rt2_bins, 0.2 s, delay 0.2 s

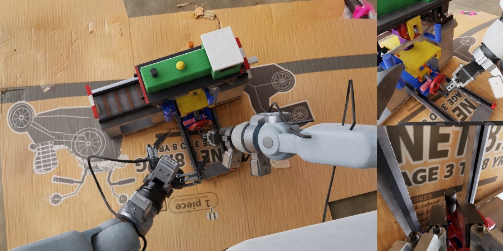R 399 -42 24, 37 50 -79, -10 86 49, 13. L 344 10 206, 67 -66 -34, -70 -71 -1, 101. Camera 110 65 1206, 26 -6 -96, -22 -98 0

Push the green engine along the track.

0 126 126 132 128 128 128 188 128 128 128 128 128 128 0
